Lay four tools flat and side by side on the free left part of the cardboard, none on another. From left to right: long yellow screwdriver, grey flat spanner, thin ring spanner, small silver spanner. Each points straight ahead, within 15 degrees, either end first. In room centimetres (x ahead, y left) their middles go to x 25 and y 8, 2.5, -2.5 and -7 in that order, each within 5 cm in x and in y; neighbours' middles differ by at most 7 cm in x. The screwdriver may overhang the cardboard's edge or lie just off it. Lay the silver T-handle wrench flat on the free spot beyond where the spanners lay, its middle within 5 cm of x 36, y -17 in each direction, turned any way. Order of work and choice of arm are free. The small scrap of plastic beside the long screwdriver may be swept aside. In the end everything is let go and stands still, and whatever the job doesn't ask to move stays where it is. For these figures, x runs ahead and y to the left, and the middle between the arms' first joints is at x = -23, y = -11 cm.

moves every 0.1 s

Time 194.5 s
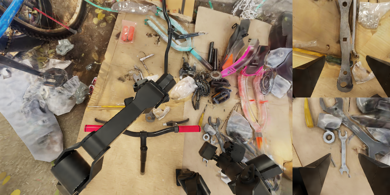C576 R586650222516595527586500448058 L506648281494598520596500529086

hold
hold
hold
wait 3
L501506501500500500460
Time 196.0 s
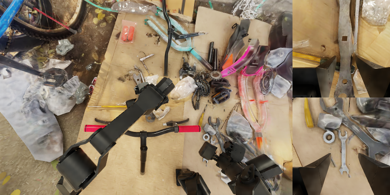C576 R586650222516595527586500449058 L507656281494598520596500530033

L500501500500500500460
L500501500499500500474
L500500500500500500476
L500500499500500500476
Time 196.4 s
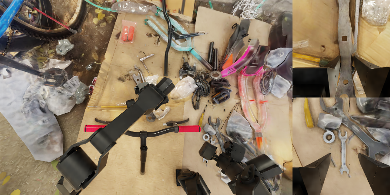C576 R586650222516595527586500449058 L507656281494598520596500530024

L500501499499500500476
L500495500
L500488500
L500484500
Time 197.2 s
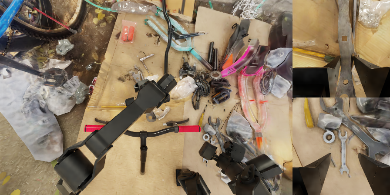C576 R586650222516595527586500449058 L507648281494598519596500530024

L500495501
L501498500
L501498501
L500498501
L501498501
hold
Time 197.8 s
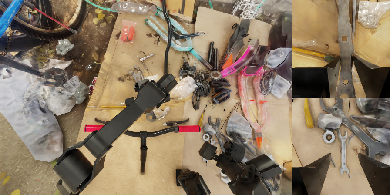C576 R586650222516595527586500449058 L507648281494598519596500530024

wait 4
L497500502
L489501510500502499490
L478502518500505499490
L468502525500507499490
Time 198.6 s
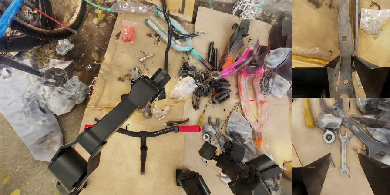C576 R586650222516595527586500449058 L502648286496598520597499525024

L458502529500508499490
L452501531500509499490
L446502530501510499490
L444501528502511499490
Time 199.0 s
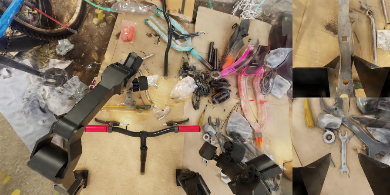C576 R586650222516595527586500449058 L482648299501598521599496513024

L445502524503511499490
L449501519503509499490
L455501515503508500490
L466500510503506500490
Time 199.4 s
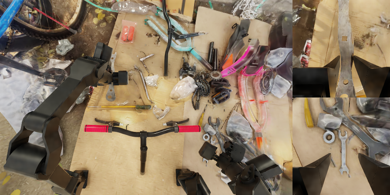C576 R586650222516595527586500449058 L463649307505597525600495501024

L480500505502504500490
L493499502
hold
hold
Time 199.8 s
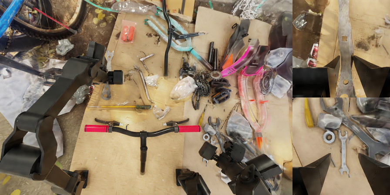C576 R586650222516595527586500449058 L459648308506596526600495498024

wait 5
L499507500
L502512499
L501515499
L501512499
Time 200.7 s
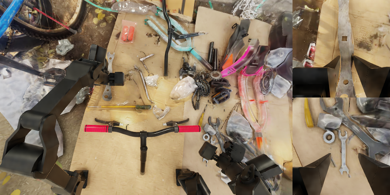C576 R586650222516595527586500449058 L460652308506596526600495498024

L500511500
L499513500
L499512500
L500507499499500500518
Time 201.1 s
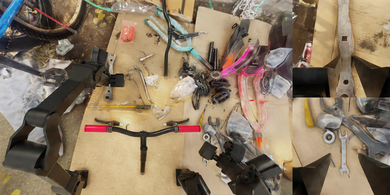C576 R586650222516595527586500449058 L460657308506596526600495498024

L500503500499500500518
L500501500500500500517
hold
hold
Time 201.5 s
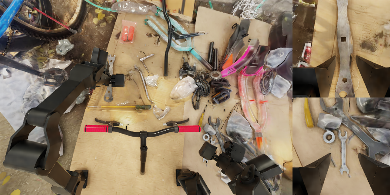C576 R586650222516595527586500449058 L460657308506596526600495498041

hold
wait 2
L500494500
L500488500
L500488500
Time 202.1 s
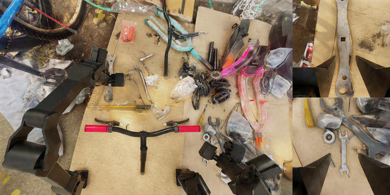C576 R586650222516595527586500449058 L460654308506597525600495498041

L499488500500500500516
L499487500500500500516
L500484501500500500508
L499485500
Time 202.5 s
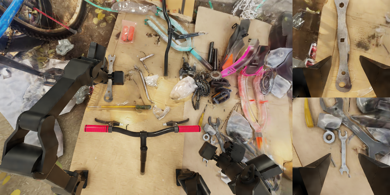C576 R586650222516595527586500449058 L460649308506597525600495498058

L500486500
L500493500
L500498501
hold
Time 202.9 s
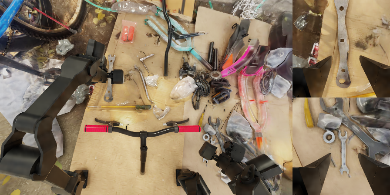C576 R586650222516595527586500449058 L460646308506597525600494498058

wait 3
L500501499
L503501499500498499500
L505500497499496499500
L508500496498493498500
L510500496498491497500
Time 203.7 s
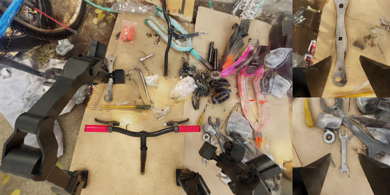C576 R586650222515595527586500449058 L462647306506597524600493505058

L512502494497489497500
L514502493496487497500
L516501492496485497500
L516500491496484496500
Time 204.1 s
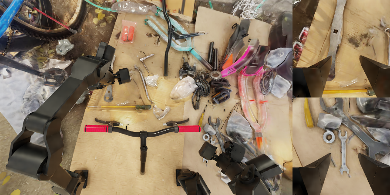C576 R586650222515595527586500449058 L468647303506598519597489524058

L518502489496483496500
L520501488495482497500
L520502488495480497500
L520502487495480497500
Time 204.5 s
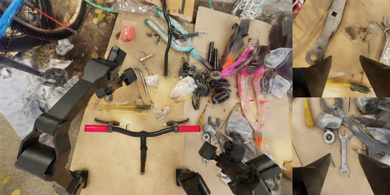C576 R586650222515595527586500449058 L476648298505599514587488548058

L519502486495479498500
L520501484494478499500
L520501485495478499500
L519501484495478499500
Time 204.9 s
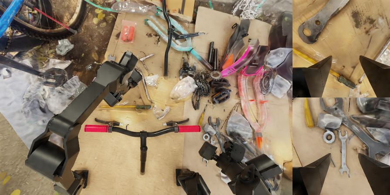C576 R586650222515595527586500449058 L484649292503600508568492573058

L519501484496478500500
L517500484496478500500
L517501484496479501500
L516501484496480501500
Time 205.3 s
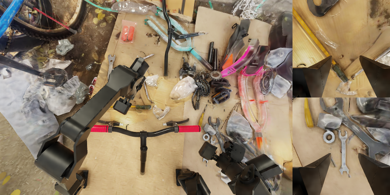C576 R586650222515595527586500449058 L490649285500600502543498590058

L514501485497480502500
L513501485497481502500
L512499486498482502500
L511500487498484502500
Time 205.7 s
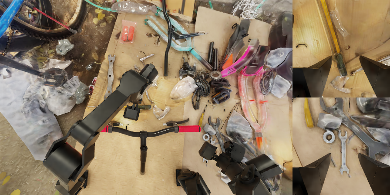C576 R586650222515595527586500449058 L496649279496600498519503598058

L510500489499486502500
L508500490499488502500
L507499491499490501500
L505499493499491501500
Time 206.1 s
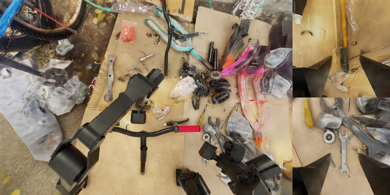C576 R586650222515595527586500449058 L499649275494600496504504600058

L503500495500493501500
L502500498500496501500
hold
hold
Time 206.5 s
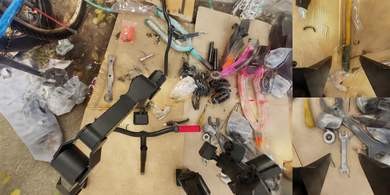C576 R586650222515595527586500449058 L500649274494600495498505600058

hold
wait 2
L499506500500500500484
L498512501501500500484
L498515501501500500495
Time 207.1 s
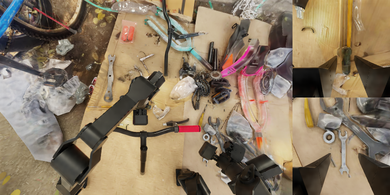C576 R586650222515595527586500449058 L499652274493600495498505600040

L499513501501500500506
L500512500
L500512501
L501511500
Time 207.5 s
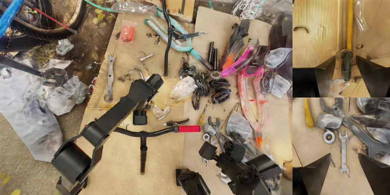C576 R586650222515595527586500449058 L499657274493600496498504600042

L500507500
L500503500500500500460
L501501500500500500460
L501500500500500500473
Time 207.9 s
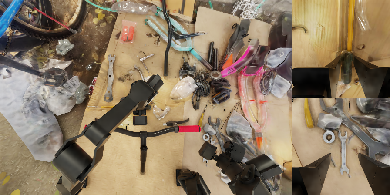C576 R586650222515595527586500449058 L499658274493600496498504600022

L500500501500500500478
L500500501500500500478
L501499500500500500478
L500494500
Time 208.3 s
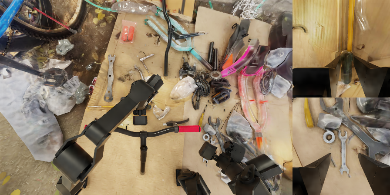C576 R586650222515595527586500449058 L499658274493600496498504600022

L500488500
L500484500
L500483500
L500484500
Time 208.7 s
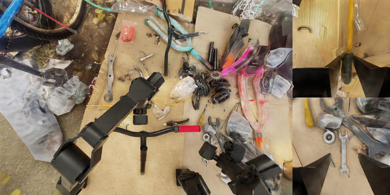C576 R586650222515595527586500449058 L499653274493600496498504600022

L500484500
L500488499
L499494500
L500498500
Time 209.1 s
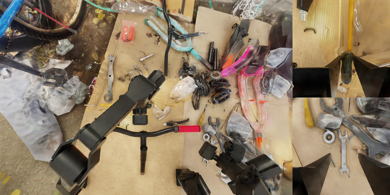C576 R586650222515595527586500449058 L499649274493600495498504600022

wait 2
L499499501
L498499502500502500490
L496499503500505500490
L493499504500507500490
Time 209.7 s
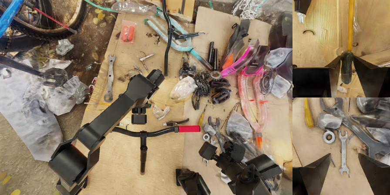C576 R586650222515595527586500449058 L498649275493600496502504600022

L491499506499508499490
L489499507499510499490
L488498509499512499490
L485499509499513500490
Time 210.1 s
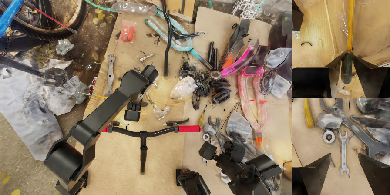C576 R586650222515595527586500449058 L493649278494600496517505598022

L483498510499514500490
L481499510499516500490
L480499510498517499490
L479499511498518499490
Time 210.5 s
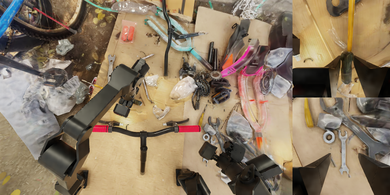C576 R586650222515595527586500449058 L486648282494600495538507592022

L478498511498518499490
L477498510498519499490
L476499510498520499490
L475500509498521498490
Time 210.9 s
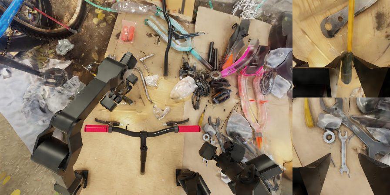C576 R586650222515595527586500449058 L476648286494600493562509578022

L476499509498521498490
L475499508498520498490
L475498507499520499490
L476499506499520499490
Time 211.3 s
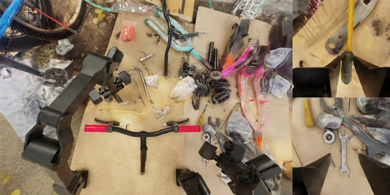C576 R586650222515595527586500449058 L467648290496600493581508558022

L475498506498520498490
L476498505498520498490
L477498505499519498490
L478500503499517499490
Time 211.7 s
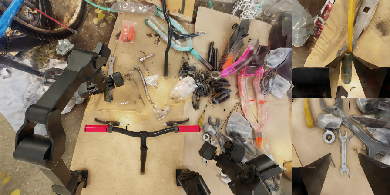C576 R586650222515595527586500449058 L457647292496600491594506534022

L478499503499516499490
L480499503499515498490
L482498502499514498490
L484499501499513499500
